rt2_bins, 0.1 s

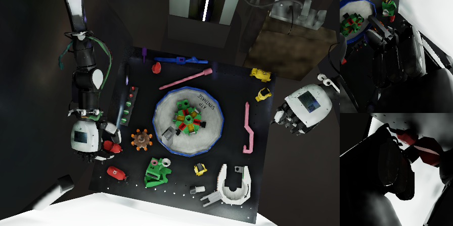R 588 -184 43, 12 76 -64, -99 16 0, 26, tips 19 97 72, 20 45 78, 16 74 8, 35 72 0, 52 73 -14. L 425 282 204, -14 -43 -89, 77 -61 17, 28, tips 33 -95 68, 30 -40 70, 21 -72 11, 36 -69 -3, 50 -67 -14. Camera 735 22 1182, -25 -5 -97, -22 98 0

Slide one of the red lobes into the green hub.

0 129 127 128 128 128 128 255 128 128 128 128 128 128 128 128 128 128 128 128 128 128 128 128 128 128 128 128 128 166 128 128 128 128 128 128 128 128 128 128 128 128 128 128 128
